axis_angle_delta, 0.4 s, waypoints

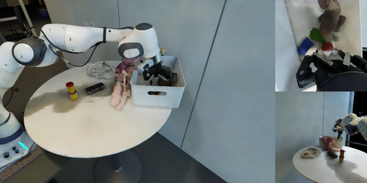R 674 -481 123, 30 -13 -94, 40 -88 25, 87. Camera 65 -838 612, 60 51 -62, 65 -76 0

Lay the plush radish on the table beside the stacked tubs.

position: -0.3 -1.0 -0.1; rotation: -0.35 0.09 -0.93 3.3; gripper: 8.7
